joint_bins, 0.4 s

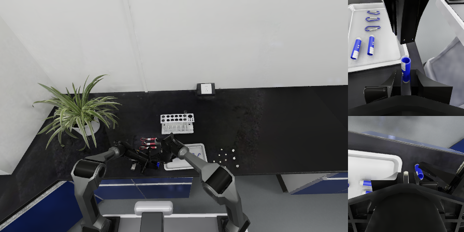R joints 43 116 -93 10 64 26, 295 21 98, 2 20 -98, -23 96 19, 7. L joints -11 117 -61 -60 61 -52, 296 71 44, -16 -74 -65, -98 16 6, 12. Camera -56 -58 921, 63 2 -77, 0 -100 -3

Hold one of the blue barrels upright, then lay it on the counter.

128 128 128 128 128 128 13 128 129 127 128 128 128 0
